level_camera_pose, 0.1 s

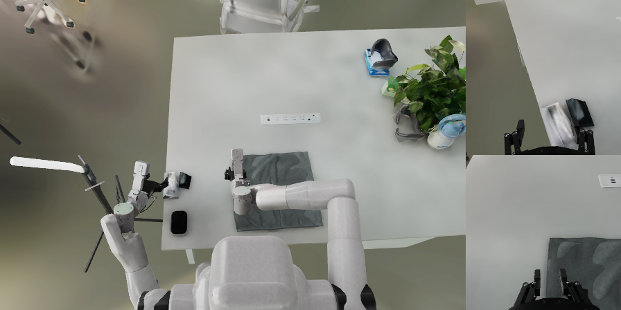R 6 1148 512, -11 65 76, 99 5 10, 29. L -303 1103 452, 19 59 79, 97 1 -24, 70. Camera 1225, 0 89 45, 100 0 0
R501787378489565576599505510029 L424776363519559579597501476070

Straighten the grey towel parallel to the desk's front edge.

R501788376495567574600501506030
